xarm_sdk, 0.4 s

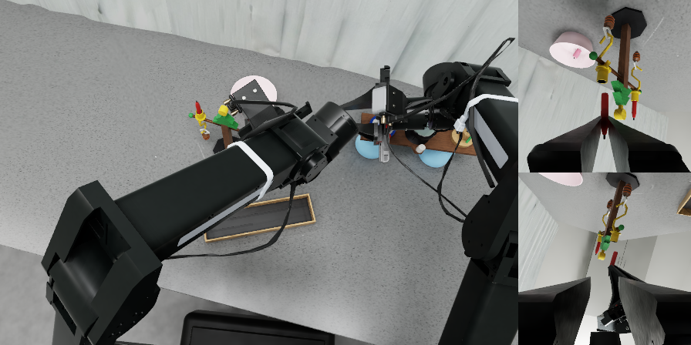R 469 -113 208, 2 96 -29, -96 -6 -27, 27. L 438 52 206, 64 48 -59, -66 74 -11, 8. Camera 133 12 743, 36 2 -93, 11 -99 2
right.set_servo_cartesian([469.4, -112.6, 208.2, -137.4, 66.6, -46.0])
right.set_gripper_position(270)
left.set_servo_cartesian([438.5, 51.7, 205.6, -169.2, 52.8, -129.9])
left.set_gripper_position(82)

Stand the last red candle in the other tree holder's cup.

right.set_servo_cartesian([469.4, -112.6, 208.1, -137.3, 66.5, -46.0])
right.set_gripper_position(279)
left.set_servo_cartesian([447.1, 48.1, 193.5, -179.3, 59.7, -141.6])
left.set_gripper_position(0)
